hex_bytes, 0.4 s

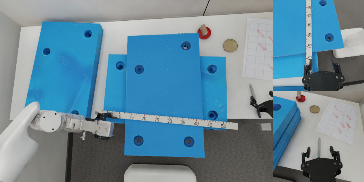R 426 821 126, -12 68 73, 97 -8 24, 68. L -175 728 7, 56 82 -6, -10 0 -99, 62. Camera 894, -11 98 19, 99 11 0

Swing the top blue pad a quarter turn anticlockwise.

9F381E64880A8095920008288D882F7F77368141F1
